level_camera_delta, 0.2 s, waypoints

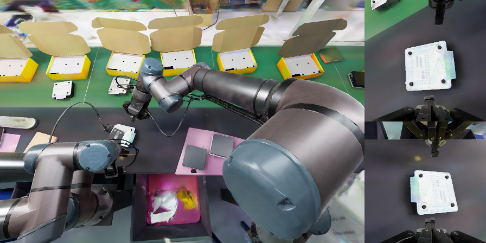R -235 666 294, -44 86 -25, -88 -35 33, 0. L -296 665 158, -27 92 29, 88 36 -33, 0. Camera 750, 0 92 39, 100 0 0

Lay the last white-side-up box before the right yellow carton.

R486502502500496502499 L491500501500495501499
